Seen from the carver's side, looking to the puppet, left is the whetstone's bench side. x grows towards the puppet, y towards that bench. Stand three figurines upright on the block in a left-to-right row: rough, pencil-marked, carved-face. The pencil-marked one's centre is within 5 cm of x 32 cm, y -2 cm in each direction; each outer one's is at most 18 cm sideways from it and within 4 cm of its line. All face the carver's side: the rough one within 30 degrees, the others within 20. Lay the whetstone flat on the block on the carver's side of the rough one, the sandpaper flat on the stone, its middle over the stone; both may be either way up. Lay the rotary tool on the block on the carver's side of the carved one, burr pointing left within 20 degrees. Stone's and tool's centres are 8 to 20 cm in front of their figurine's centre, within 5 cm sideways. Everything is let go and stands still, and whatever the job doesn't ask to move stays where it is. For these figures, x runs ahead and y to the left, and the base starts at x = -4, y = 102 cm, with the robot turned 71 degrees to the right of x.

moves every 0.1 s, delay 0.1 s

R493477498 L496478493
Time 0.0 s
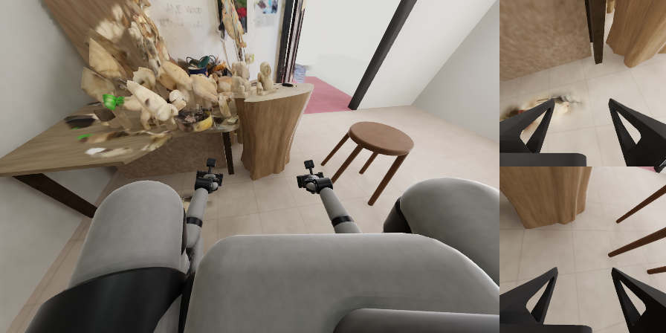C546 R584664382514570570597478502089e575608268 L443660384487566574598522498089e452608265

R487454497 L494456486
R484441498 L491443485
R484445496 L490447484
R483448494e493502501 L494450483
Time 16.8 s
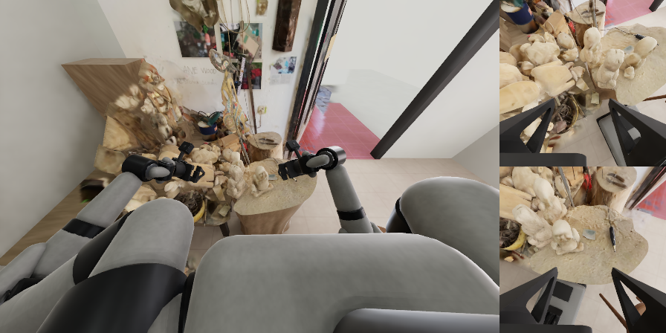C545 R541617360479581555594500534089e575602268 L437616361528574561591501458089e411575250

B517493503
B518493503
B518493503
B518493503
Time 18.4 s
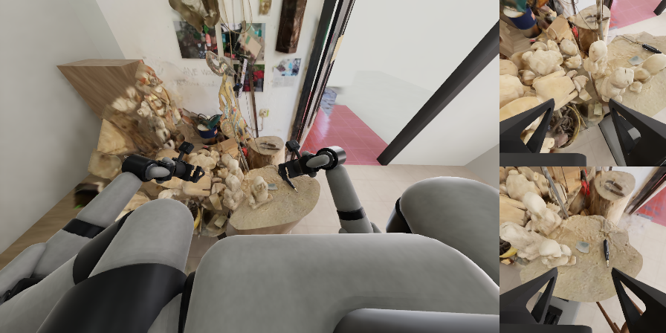C546 R545618361478581555593500537089e581603270 L441617359526574562592501460089e417576248

B517492503
B517492503
B518493503
B518493503
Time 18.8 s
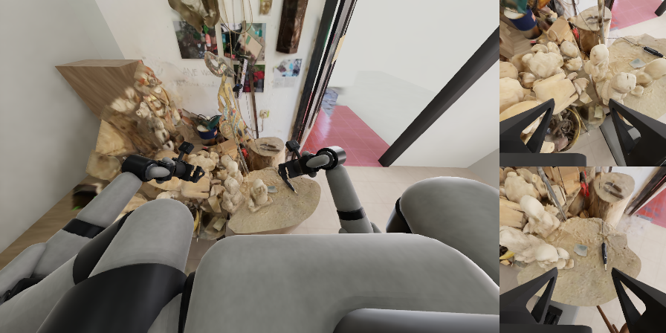C546 R541619357480581556594500533089e574604264 L437618359529574561590501457089e409577248

B518493503
B518493503
B517493503
B517493503
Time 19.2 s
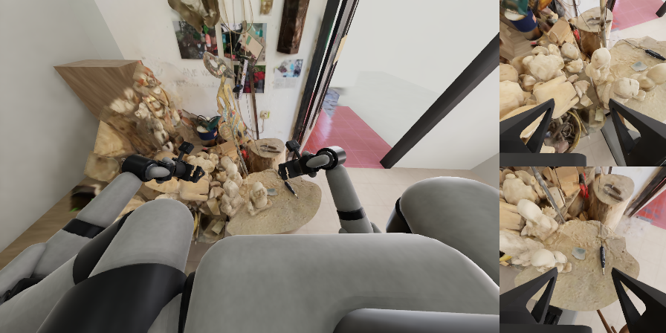C546 R546615358479581555594500535089e580601266 L442615358528574561591501458089e416574246

B512494503
B508496502
hold
hold
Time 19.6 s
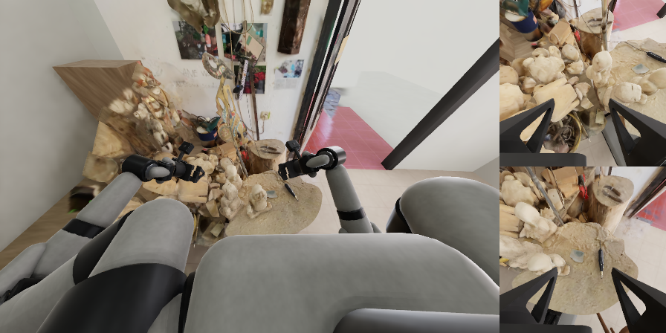C546 R544620356480581555594500534089e578606264 L440620357528574561591501458089e413578246

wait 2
L515502497499505500500
L529505493499509500500
L535505492499511500500
L536502494499511500500
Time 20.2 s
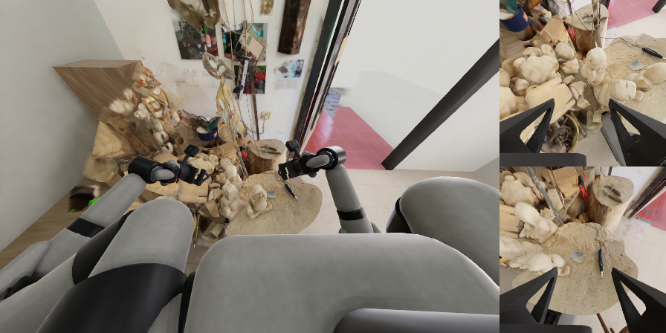C546 R543617357479581555594500535089e578603266 L448620354532576557587499451089e414575247

L536503494499511501500
L535501495500511501500
L534500495500511500500
L535501495499511500500
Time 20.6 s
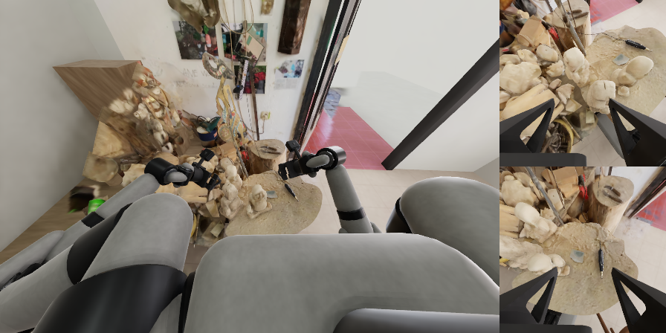C546 R543617357479581555594500535089e578603266 L462623351540577550579499439089e413573251

L535501495499511500500e500492516
L535499496500511500500e502493516
L534499497501511500500
L535500496500511500500
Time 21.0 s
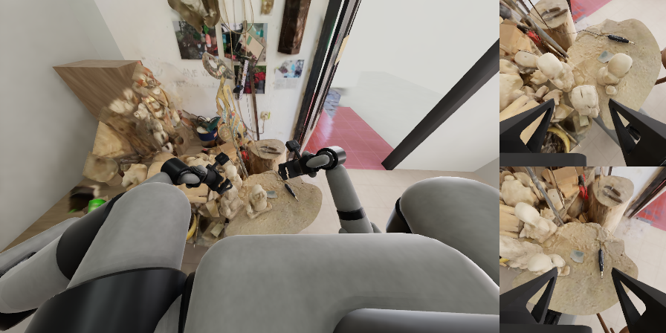C546 R543617357479581555594500535089e578603266 L476626348546579541568498427089e414571257

L535502495499510499500
L534501497499510500500
L531502497499509500500e508499517
L521499499500506499500e504495513
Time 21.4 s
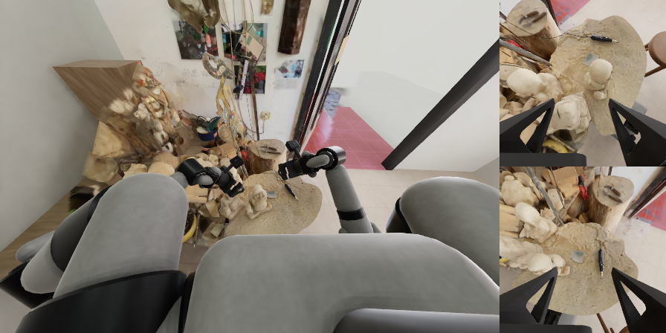C546 R543617357479581555594500535089e579603266 L490629345552580531557495418089e418573262

L514497502501505500500
L515499501501505501500
L519500497500505499500
L516500497499504499500
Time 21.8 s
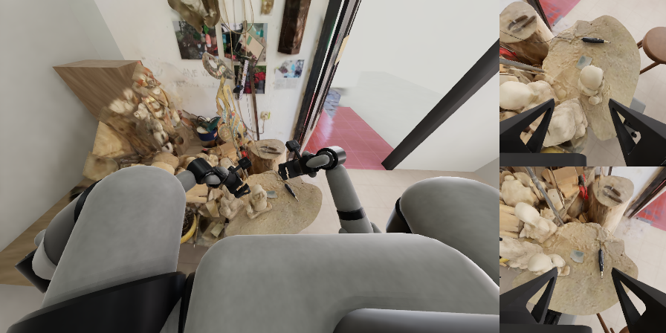C546 R543617357479581555594500535089e578603266 L496629344554579528551496414089e419573266

L511500499499503500500
L510499500500503500500e502494508
L508499499e501493508
L507498500500502500500
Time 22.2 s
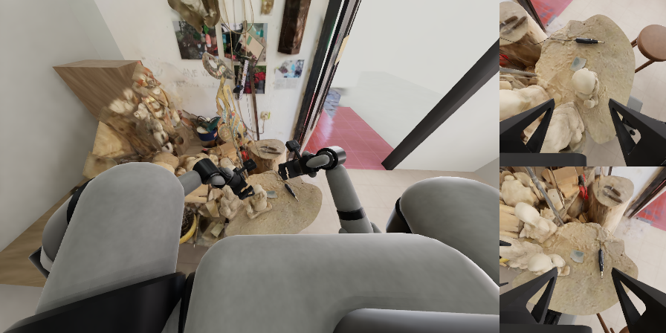C546 R543617357479581555594500535089e579603266 L500630343555580525548495412089e421573268

L508498500
L509499499500502499500
L506499500
L502499500
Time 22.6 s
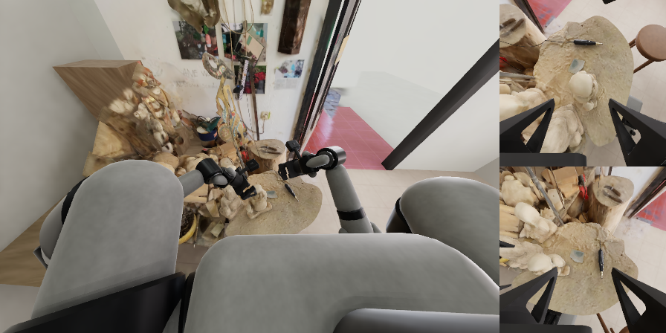C546 R543617357479581555594500535089e579603266 L502631343555580524547495412089e421572269

L502498501
L503497501
L502498500
L502498500
L502498500
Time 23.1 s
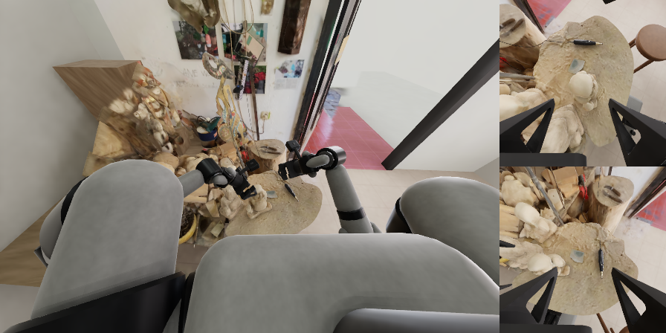C546 R543617357479581555594500535089e578603266 L502630344555580524547495412089e422573270

hold
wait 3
L506513502500501501500
L513526505
L513521504
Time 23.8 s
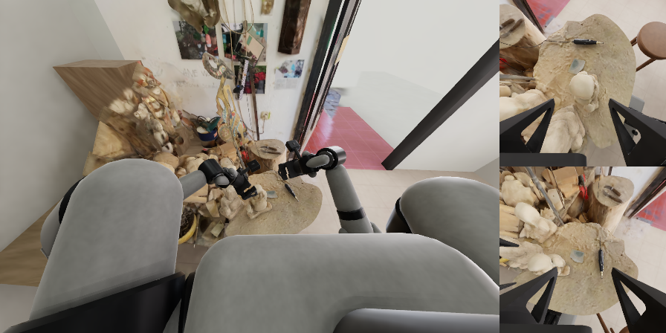C546 R543617357479581555594500535089e579603266 L505637345554581524546496411089e425575271

L514516503
L513517505
L511515504
L509509503
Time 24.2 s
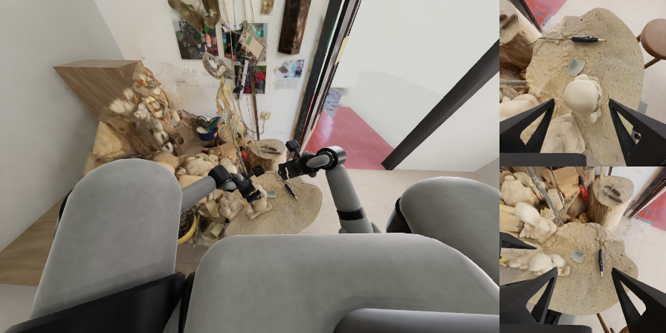C546 R543617357479581555594500535089e579603266 L509642347554580524546496411089e429579273

L508508502
L505505500499500500460
L502501499499500500460
L500500500500500500460
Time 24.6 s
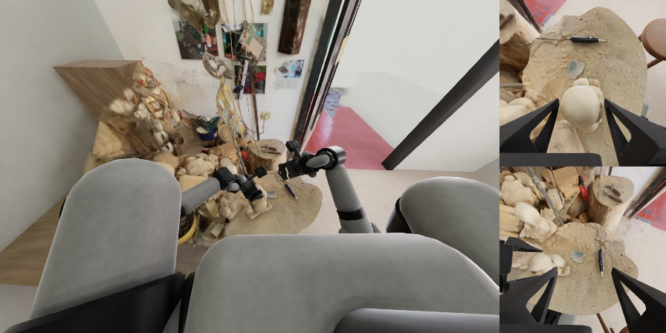C546 R543617357479581555594500535089e579603266 L511644347555580524545495411063e431581273

L500500499500500500460
L499501499500500500460
L499501499500500500460
L499489501
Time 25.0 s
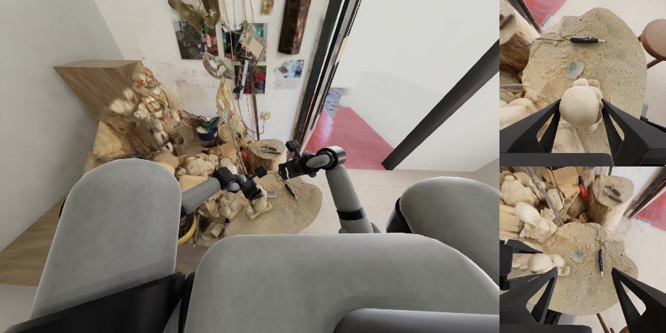C546 R543617357479581555594500535089e579603266 L511644347555580524545495411063e431581274

L499478503
L500481503
L501486506
L501492504
